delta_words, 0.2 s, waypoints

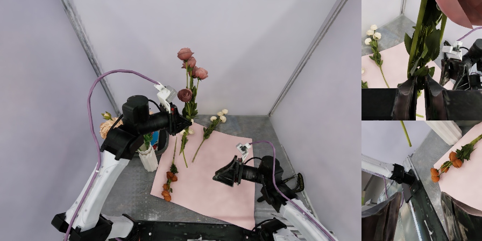R 138 640 240, -94 13 33, 31 74 59, 59. L 17 431 354, 86 17 47, 50 -30 -81, 6. Camera 884, -2 77 64, 100 2 0

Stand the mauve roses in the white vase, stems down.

R right 1 up 6 away 5 cw 7 tipleft 4 open 1 L left 34 up 17 near 13 tipaway 6 ccw 4 tipleft 3 close 6
